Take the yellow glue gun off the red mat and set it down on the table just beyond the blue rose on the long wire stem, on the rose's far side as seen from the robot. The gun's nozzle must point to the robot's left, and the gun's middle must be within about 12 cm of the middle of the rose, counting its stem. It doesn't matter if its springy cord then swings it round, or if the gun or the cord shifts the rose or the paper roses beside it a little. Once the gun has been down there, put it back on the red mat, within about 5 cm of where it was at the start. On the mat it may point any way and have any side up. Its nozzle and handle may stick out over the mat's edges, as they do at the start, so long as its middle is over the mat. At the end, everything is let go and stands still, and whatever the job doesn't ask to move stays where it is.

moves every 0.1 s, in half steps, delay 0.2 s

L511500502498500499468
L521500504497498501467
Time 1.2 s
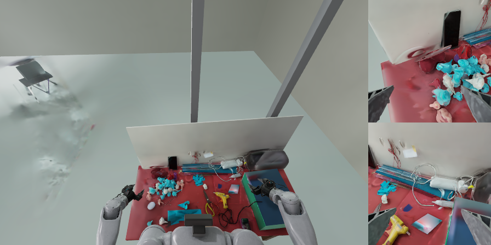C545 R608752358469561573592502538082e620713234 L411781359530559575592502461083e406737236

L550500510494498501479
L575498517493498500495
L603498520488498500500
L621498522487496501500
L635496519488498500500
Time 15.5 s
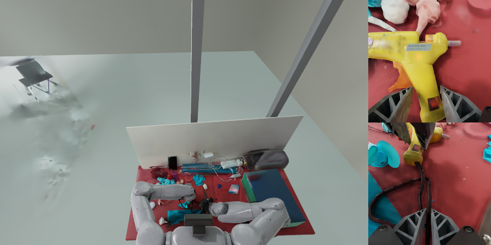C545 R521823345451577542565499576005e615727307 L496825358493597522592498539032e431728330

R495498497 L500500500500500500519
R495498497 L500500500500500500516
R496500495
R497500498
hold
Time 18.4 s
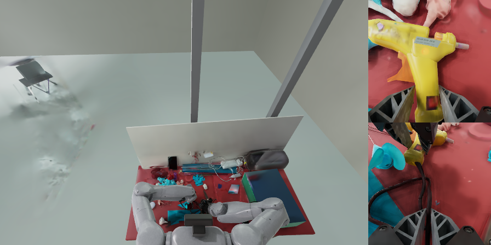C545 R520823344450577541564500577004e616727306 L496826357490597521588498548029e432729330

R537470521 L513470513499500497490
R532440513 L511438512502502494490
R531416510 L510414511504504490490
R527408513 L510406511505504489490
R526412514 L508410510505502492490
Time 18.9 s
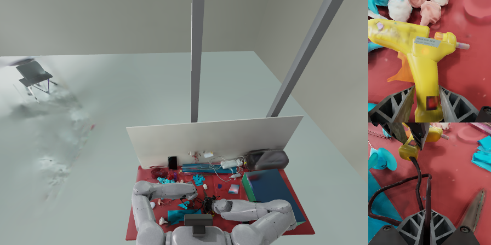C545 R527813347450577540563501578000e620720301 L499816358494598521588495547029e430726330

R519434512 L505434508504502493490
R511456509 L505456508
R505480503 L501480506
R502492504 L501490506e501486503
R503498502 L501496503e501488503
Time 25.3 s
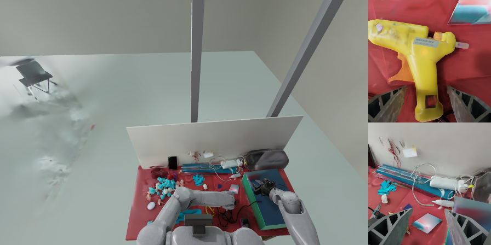C545 R608752358469561572592502538040e621707234 L572826344512597520599490489050e489737326

hold
L498488499
L497476498
L493446496
L490422494
L482404495501500498460e463474529
L471398498501500498460e455468531
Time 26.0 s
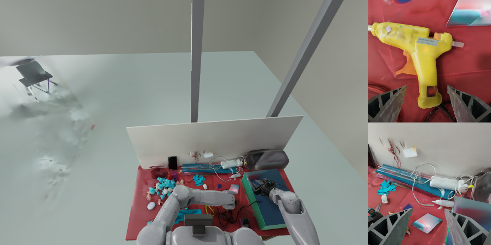C545 R608752358469561572592502538040e621707234 L570816343512597520599491489050e485734329

L445412508498500499463
L422426519497502501481
L391458533495504504500
L377478538495506504500e388456524
L367496539494504506500e383456516
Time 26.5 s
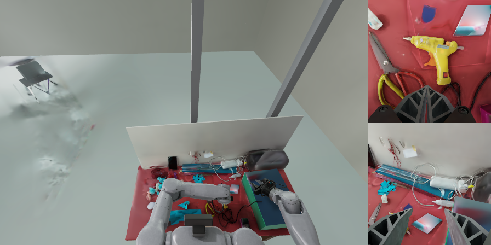C545 R608752358469561572592502538040e621707234 L555797344512598517599491487000e469726336

L364502539496504507500
L363510529496504507500
L363514522494504506500
L364520516493504507500
L364522513493504507500
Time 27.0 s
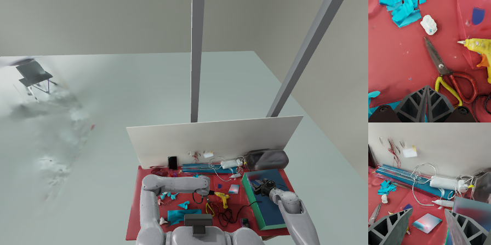C545 R608752358469561572592502538040e621707234 L525798351508599511598494482000e443720336

L366526505494504506500
L364530502494502506500
L367536494491504506500
L370540489491504506500
L388538483494502506500
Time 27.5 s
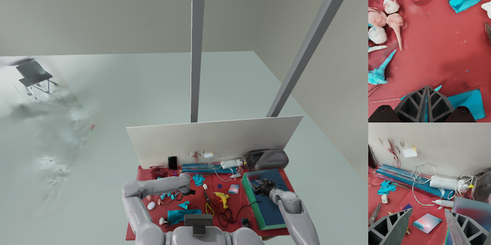C545 R608752358469561572592502538040e621707234 L493805353504600505597497477000e420718326

L406534481495500504500
L439522485496500502500
L460516489496500502500
L483506494e491508487
L492504495e495508492
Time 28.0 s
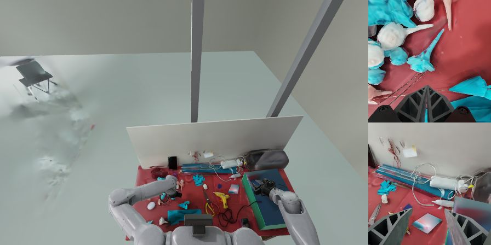C545 R608752358469561572592502538040e621707234 L470812350500600501597500475000e407717315

hold
hold
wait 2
L498510499
L498522499
L496544495
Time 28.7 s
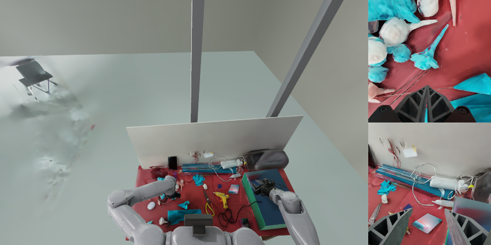C545 R608752358469561572592502538040e621707234 L468813350500600500597500475000e406719314

L495558492
L496554495
L500544500
L506524513
L509510520
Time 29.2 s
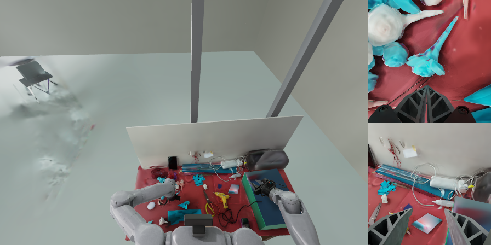C545 R608752358469561572592502538040e621707234 L468825350500600500597500475000e408723314

L512502526
L512500526
L511498524
L511496524
L505488510
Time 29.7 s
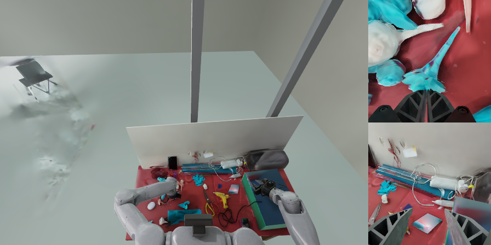C545 R608752358469561572592502538040e621707234 L469826355500600500597500475000e411724317

L501480498
L495458492
L495440492
L497416498503500499540
L497400501501500498540
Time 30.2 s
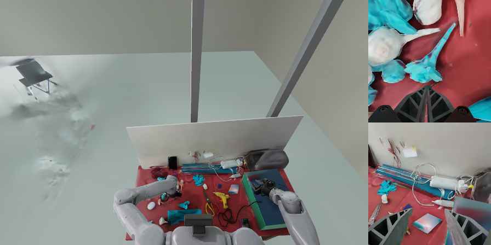C545 R608752358469561572592502538040e621707234 L469819354500600499597500475000e410721317

L498404506503502499540
L497416508503502499521
L501442503503500499508
L498462506
L500482500
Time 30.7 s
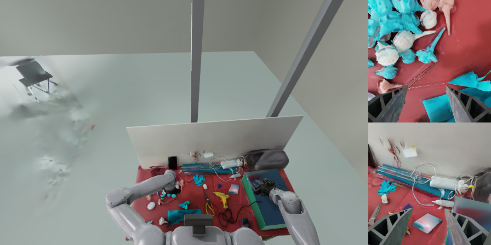C545 R608752358469561572592502538040e621707234 L469799353500600500597500475048e406712314

L499492502
hold
hold
hold
hold
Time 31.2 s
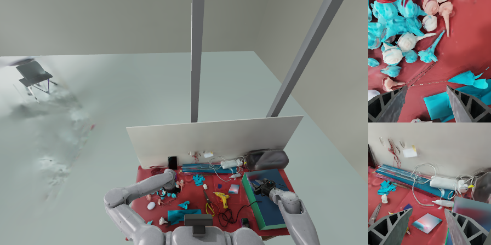C545 R608752358469561572592502538040e621707234 L469797353500600500597500475048e405711314

hold
hold
hold
hold
hold
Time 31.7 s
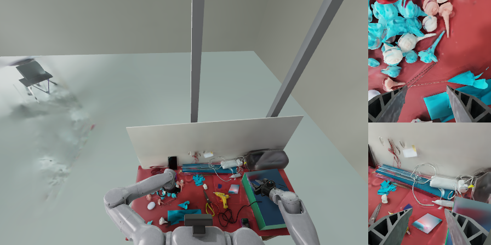C545 R608752358469561572592502538040e621707234 L469797354500600500597500475048e405711314

hold
hold
hold
hold
hold
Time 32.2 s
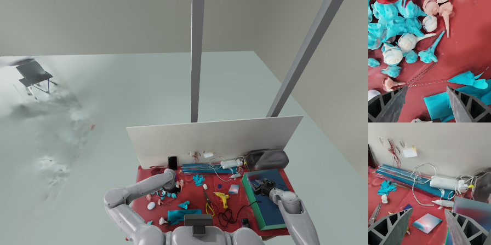C545 R608752358469561572592502538040e621707234 L469797354500600500597500475048e405711314

done
